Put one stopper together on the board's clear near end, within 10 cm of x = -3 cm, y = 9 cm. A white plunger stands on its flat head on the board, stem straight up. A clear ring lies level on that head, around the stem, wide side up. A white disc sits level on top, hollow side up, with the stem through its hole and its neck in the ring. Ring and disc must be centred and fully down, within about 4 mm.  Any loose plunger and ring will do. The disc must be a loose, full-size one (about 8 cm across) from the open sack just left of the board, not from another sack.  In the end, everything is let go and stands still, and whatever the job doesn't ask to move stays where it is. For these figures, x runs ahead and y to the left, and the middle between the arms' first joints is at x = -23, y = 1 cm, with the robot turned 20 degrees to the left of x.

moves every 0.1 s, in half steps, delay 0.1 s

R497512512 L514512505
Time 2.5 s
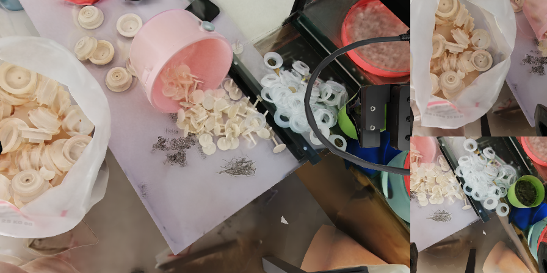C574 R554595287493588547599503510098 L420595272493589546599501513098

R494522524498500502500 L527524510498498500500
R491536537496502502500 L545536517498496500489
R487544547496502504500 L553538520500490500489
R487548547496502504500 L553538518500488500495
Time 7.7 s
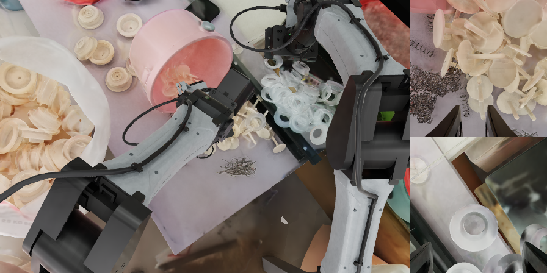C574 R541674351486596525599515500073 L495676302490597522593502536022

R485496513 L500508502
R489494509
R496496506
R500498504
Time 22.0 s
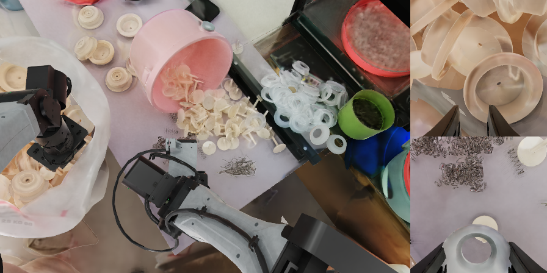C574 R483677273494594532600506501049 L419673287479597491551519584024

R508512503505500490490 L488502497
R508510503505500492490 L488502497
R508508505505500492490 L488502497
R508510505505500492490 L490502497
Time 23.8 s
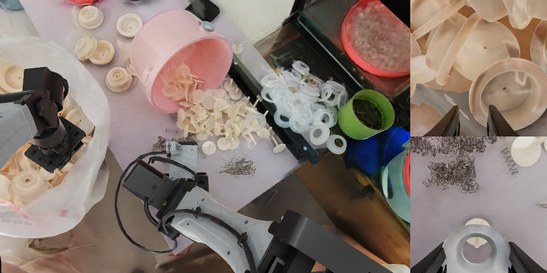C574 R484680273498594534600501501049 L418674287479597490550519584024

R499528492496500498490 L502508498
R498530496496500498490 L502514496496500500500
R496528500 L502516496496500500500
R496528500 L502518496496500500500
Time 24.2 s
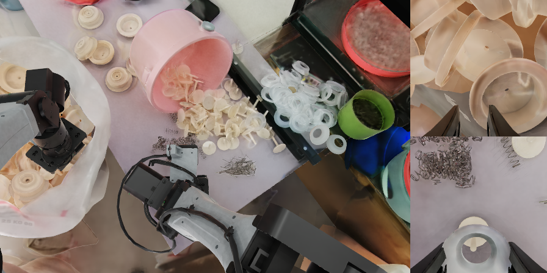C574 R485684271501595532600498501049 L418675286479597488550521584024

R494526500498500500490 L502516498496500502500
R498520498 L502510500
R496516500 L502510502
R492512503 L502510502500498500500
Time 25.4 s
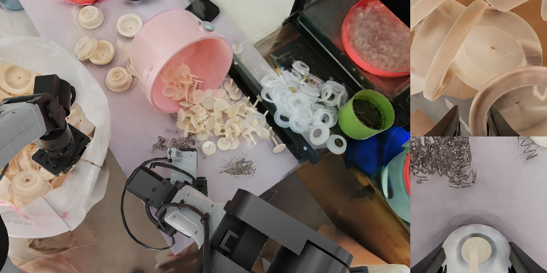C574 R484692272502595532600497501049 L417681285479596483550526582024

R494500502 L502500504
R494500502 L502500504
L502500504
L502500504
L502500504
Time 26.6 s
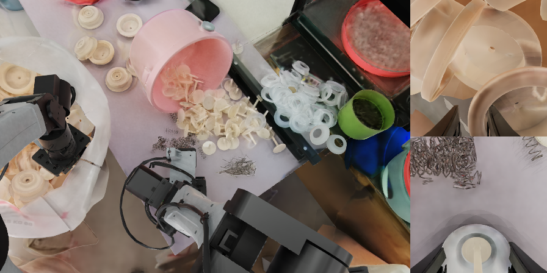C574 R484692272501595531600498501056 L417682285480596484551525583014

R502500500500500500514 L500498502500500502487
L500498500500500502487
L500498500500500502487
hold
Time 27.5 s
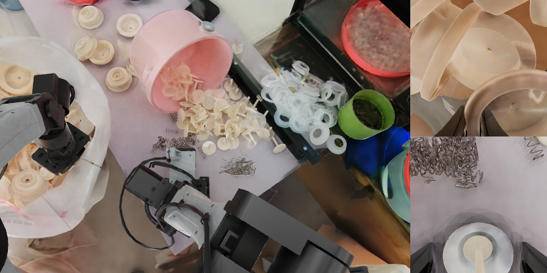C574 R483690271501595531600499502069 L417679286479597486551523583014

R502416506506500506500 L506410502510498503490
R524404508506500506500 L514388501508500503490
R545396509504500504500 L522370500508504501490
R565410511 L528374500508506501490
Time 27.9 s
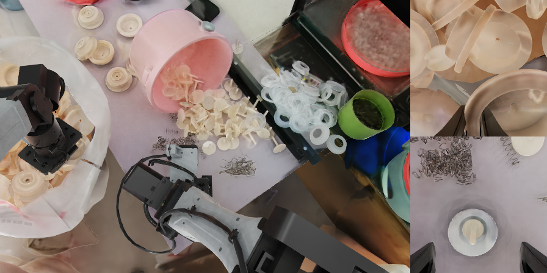C574 R485680271500595532600500501069 L418667284479597484551524583014

R580434506 L532386500510506499490
R586456498498496496500 L534402496506504498490
R587458494496496494500 L551418488506506496490
R585456496498494496500 L565428485508510495490
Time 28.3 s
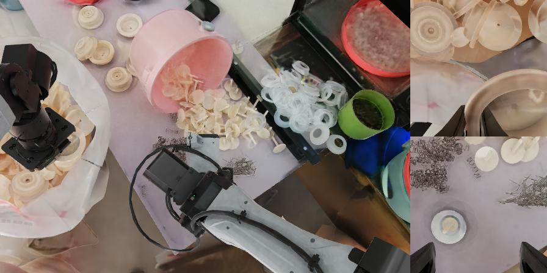C574 R496668273499595532600501499069 L422651282479597485554525581014

R583454496498494498500 L578434480509512493490
R559470494498494498500 L555450486509506493490
R557472492498494498500 L559464484509506493490
R565472491496494496500 L570472477507506492490
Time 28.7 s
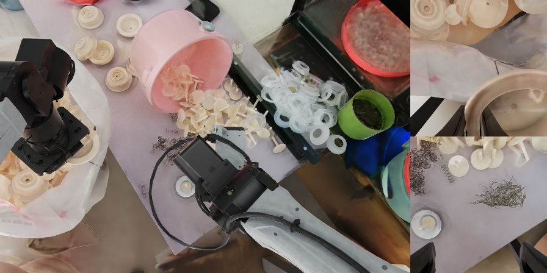C574 R506661274500595532600501500069 L432643280480597488560522577014

R579462492498496496500 L590474470505510492490
R557470494500494498500 L566480473503504492490
R557474490498492498500 L564492471503506492490
R565472489496492498500 L571502467503510490490
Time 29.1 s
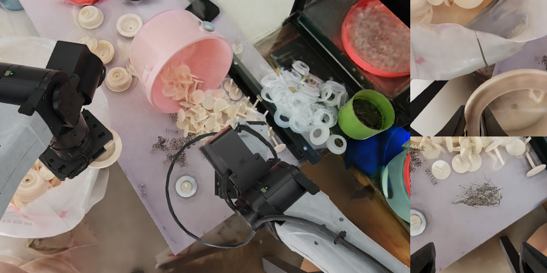C574 R515655275500595532600500499069 L443640278482598490565519573014

R577464489498494498500 L587506462503516488490
R553474492500492500500 L564506469503510490490
R551474492500492500500 L562510470503508490490
R559470490496492500500 L568516469503510492490
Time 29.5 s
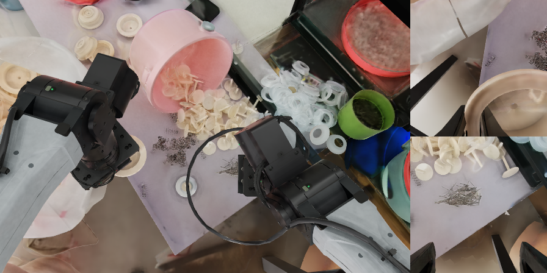C574 R525650275501595531600500499069 L455642275485599493572516567014

R571458493498494500500 L583520464503514490490
R544464499504492500500 L558514468501508492490
R516472505506490502500 L556518468501508490490
R502482502504490502500 L562522470503514490490
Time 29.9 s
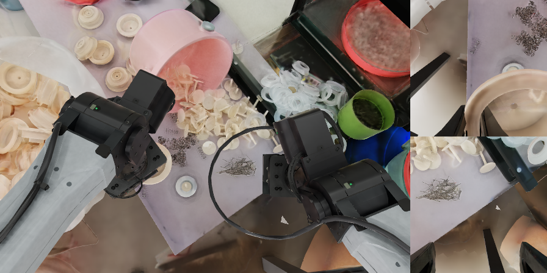C574 R534646274502596529600498499069 L466645273488599497578512561014

R502484500504494502500 L556520468501514490490
R502486500 L544528467498508494490
R502486500 L534536472
R500486502 L532540470
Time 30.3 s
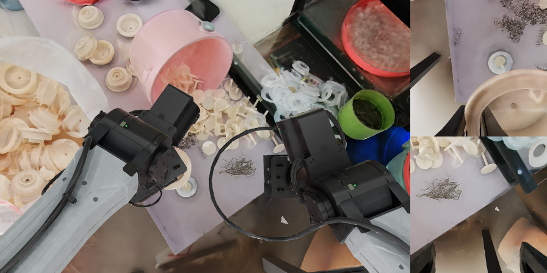C574 R534646274501596529600499501069 L474648271492600500583507556014

R500492500 L518532473494498500490
R500496500 L510534475492496501490
L506534478494496502490
L506536476494498502490
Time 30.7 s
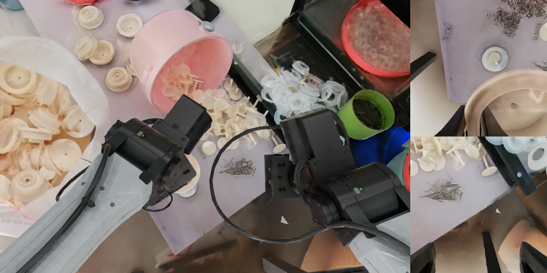C574 R534644274500595531600499502069 L478652270492600501582506556014

L504534474494500502490
L504532476494500502490
L504530478494500502490
L504530478492498501490
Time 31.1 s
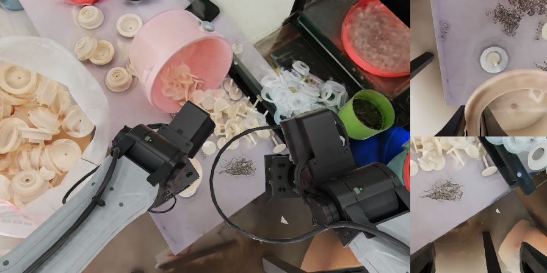C574 R534644274500595531600499502069 L478655269492600501582506556014

L502528476492498501490
L502522476494500502490
L502518478494500502490
L501514480
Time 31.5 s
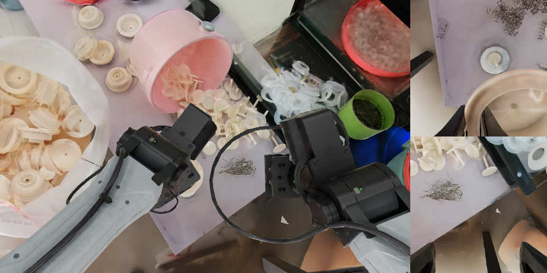C574 R534644274500595531600499502069 L479657269492600500582506557014

L499514480
L499512480
L499512480
L501510484
L501506492
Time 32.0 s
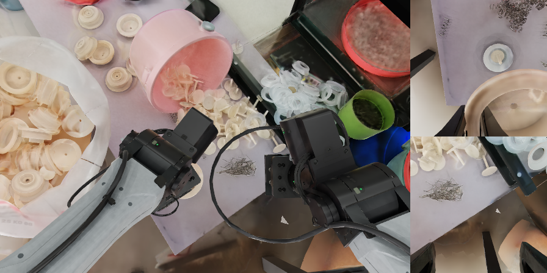C574 R534644274500595531600499502069 L479658267491600498582508556014

L500502496
hold
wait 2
L500512502
L500522504
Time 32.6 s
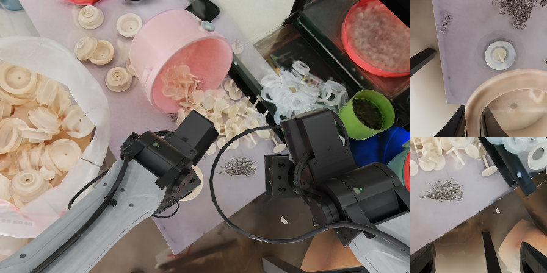C574 R534644274500595531600499502069 L479659267492600498582508557014

L498546506498500498490
L496562506
L494550502
L492542501494500500490
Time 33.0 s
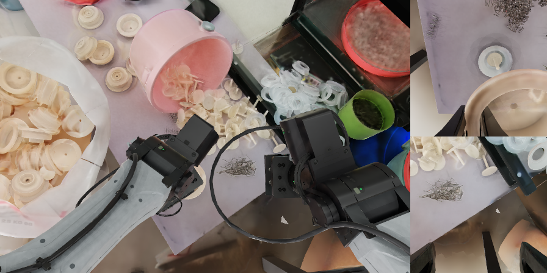C574 R534644274500595531600499502069 L480667267493600498582506557014

L493538508
L491534507
L488532503
L489526507
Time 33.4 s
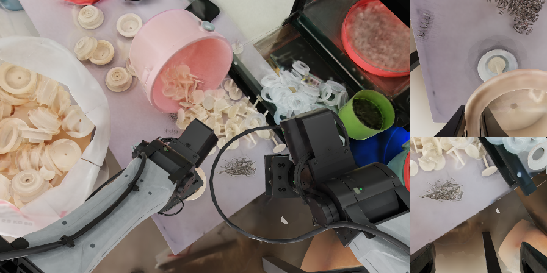C574 R534644274500595531600499502069 L480673268494600497582506557014

L489526507
L490518505
L490516503
L490514505
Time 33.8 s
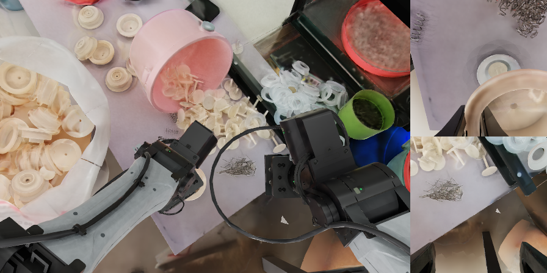C574 R534644274500595531600499502069 L480676268494600497582507557014

L490518505
L490520503
L490518503
L490510503
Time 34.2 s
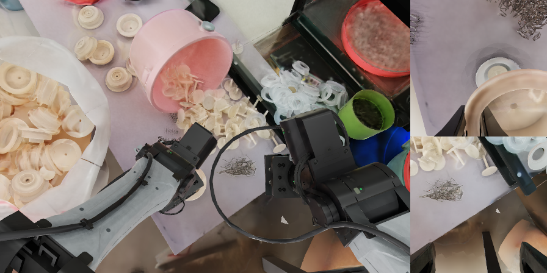C574 R534644274500595531600499502069 L480679268494600497582507557014

L490506505
L492502505
L492502505
L492502505
L492502505
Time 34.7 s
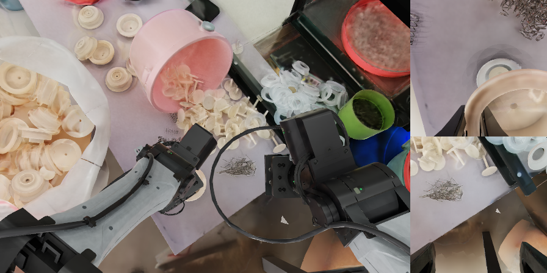C574 R534644274500595531600499502069 L480680268494600497582507557014

L492502505
L496502504
hold
hold
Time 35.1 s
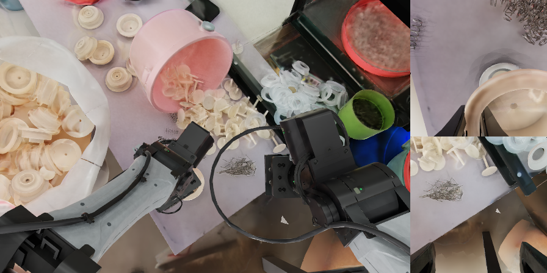C574 R534644274500595531600499502069 L479680268494600496582507557014

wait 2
L500498500498494500490
L498498498498488502490
L496502496498488502490
L498504498498490502490
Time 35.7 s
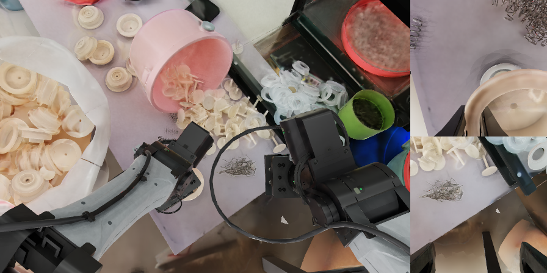C574 R534644274500595531600499502069 L479681268494600496582508557014

L496508496496492504490
L496510494494492504490
L496510496496494504490
L496508496496494504490
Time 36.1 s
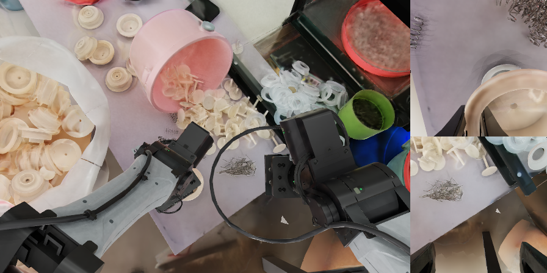C574 R534644274500595531600499502069 L478682268493600494581509558014

L498504498498494502490
L502496502500494500490
L502496502500494500490
L502496502500494500490
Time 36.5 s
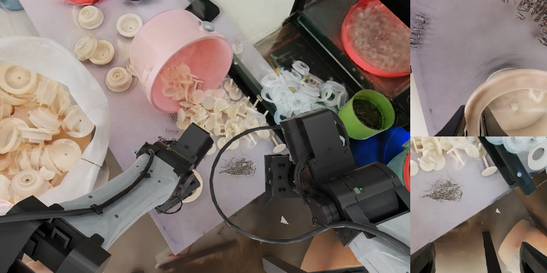C574 R534644274500595531600499502069 L478683267492599493580511558014

L502496502
L502496502
L502496502
L504496504
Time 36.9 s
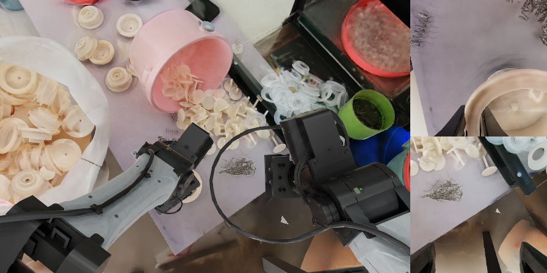C574 R534644274500595531600499502069 L478683267492599492579511560014

L504496504
L502498504
hold
hold
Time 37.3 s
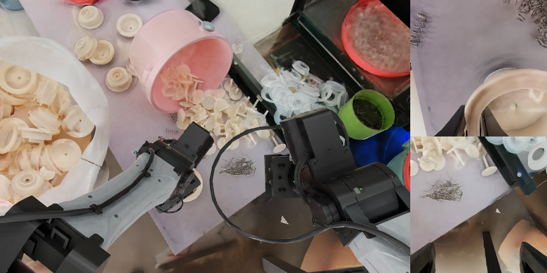C574 R534644274500595531600499502069 L478682268492599493579510561014

hold
L500504500502500498490
L502510502
L500516500504500498490
L500522498506500496490
L495524492
L489526483500500500490
L491528485
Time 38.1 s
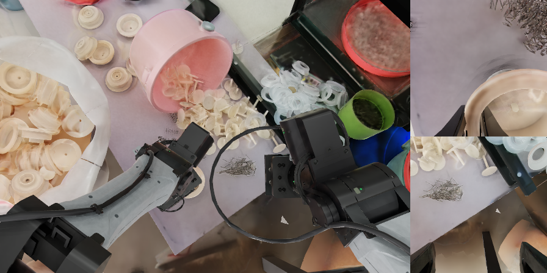C574 R534644274500595531600499502069 L480684270496600498579505561014

L489528485500500500490
L489522483
L489516483
L491514485
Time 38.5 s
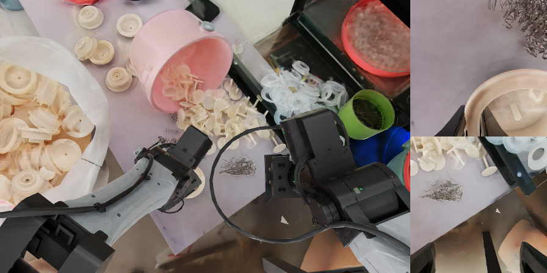C574 R534644274500595531600499502069 L479686270496600499579503561014

L491512485
L491512485
L491510487
L496506494
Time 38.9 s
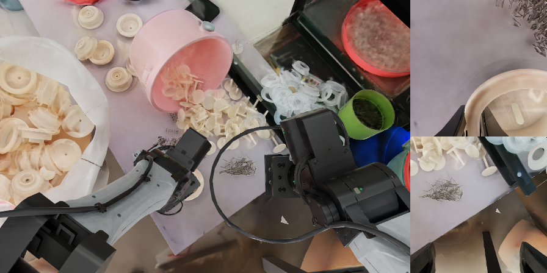C574 R534644274500595531600499502069 L479687268496600498579504561014

L498504496
L498504496
L498504496
L498502496
L498502496
L498502496
L498502498
L498502498
L498502498
L498502498
L498502498498500500516
L498502498498500500516
L498502498500500500512
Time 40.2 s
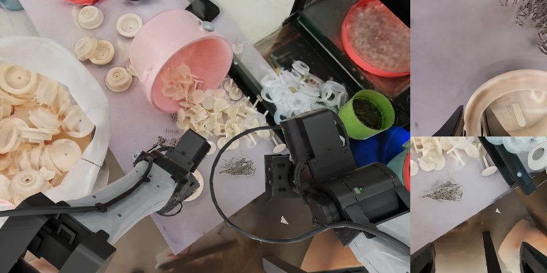C574 R534644274500595531600499502069 L478688267495600497579506561028

L503494508
L505490510
L505490510
L509478515506502496500
L511468517508502495500
L511454517511500493500
